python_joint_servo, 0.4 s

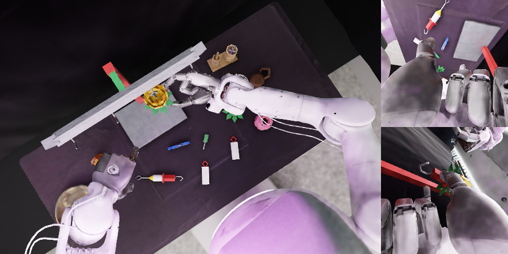R joints 62 -38 14 77 -43 -13 24, 539 -19 231, 8 100 0, -99 8 12, 34, tips -53 -72 197, -49 -115 197, -27 -77 97, -7 -80 91, 11 -88 81. L joints 132 -63 -36 109 -104 22 19, 433 200 272, 5 9 -99, 80 -61 -2, 79, tips -59 51 196, -60 143 197, -27 77 97, -6 80 92, 12 87 83. Camera 379 24 1045, 6 -5 -100, -58 -81 0
right.servo_j([1.078, -0.667, 0.236, 1.338, -0.757, -0.234, 0.412])
right.gripper.move(0.034)
right.move_thumb(-0.053, -0.072, 0.197)
right.move_index(-0.049, -0.115, 0.197)
right.move_middle(-0.027, -0.077, 0.097)
right.move_ring(-0.007, -0.080, 0.091)
right.move_little(0.011, -0.088, 0.081)
left.servo_j([2.305, -1.102, -0.635, 1.894, -1.811, 0.376, 0.336])
left.gripper.move(0.079)
left.move_thumb(-0.059, 0.051, 0.196)
left.move_index(-0.060, 0.143, 0.197)
left.move_middle(-0.027, 0.077, 0.097)
left.move_ring(-0.006, 0.080, 0.092)
left.move_little(0.012, 0.087, 0.083)

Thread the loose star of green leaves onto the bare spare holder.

right.servo_j([1.080, -0.672, 0.238, 1.347, -0.757, -0.234, 0.406])
right.gripper.move(0.056)
right.move_thumb(-0.058, -0.062, 0.198)
right.move_index(-0.054, -0.127, 0.199)
left.gripper.move(0.082)
left.move_thumb(-0.059, 0.052, 0.196)
